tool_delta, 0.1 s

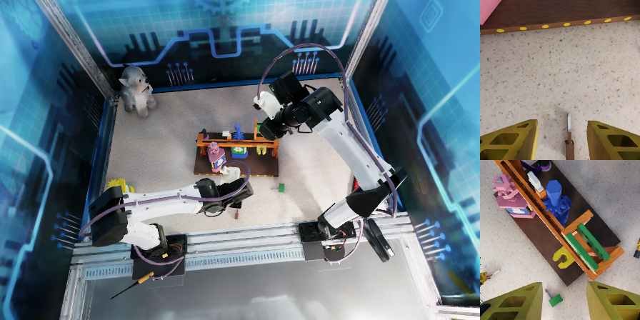R 74 671 465, -38 86 34, 64 -2 77, 28. L -45 879 325, 18 87 45, 98 -11 -17, 32. Camera 982, -2 89 47, 100 2 0

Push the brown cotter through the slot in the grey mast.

R500500500500500500501 L466500508511512492499
